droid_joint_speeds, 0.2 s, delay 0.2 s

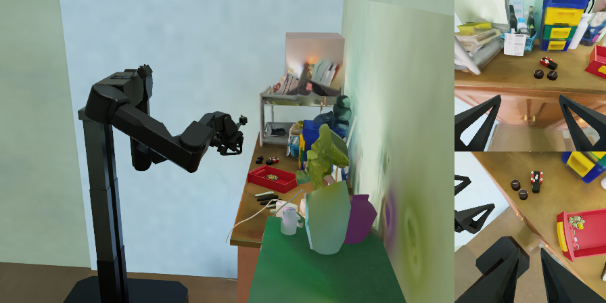R joints -67 18 79 -101 -65 -32 69, 459 41 105, 34 36 -87, 73 -68 0, 34. L joints -1 -4 3 112 6 1 -42, 450 235 41, 94 2 -35, 3 -100 2, 99. Camera 605 -1768 761, -10 93 -34, 99 10 0

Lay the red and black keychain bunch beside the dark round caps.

[0.00, 0.00, 0.00, 0.00, 0.00, -0.01, 0.00, 0.66, 0.00, 0.00, 0.00, 0.00, 0.00, 0.00, 0.00, 0.01]
